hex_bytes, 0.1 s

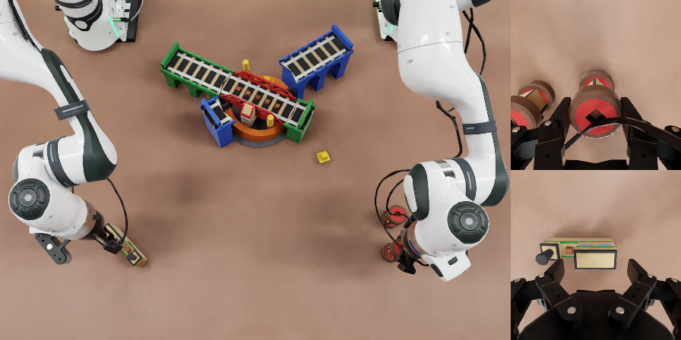R -396 963 164, 0 100 0, -72 0 69, 87. L 359 978 125, 2 100 -1, -27 0 -96, 52. Camera 1059, -1 94 33, 100 1 0

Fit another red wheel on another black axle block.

800800800800800800000800800800800800800DDC
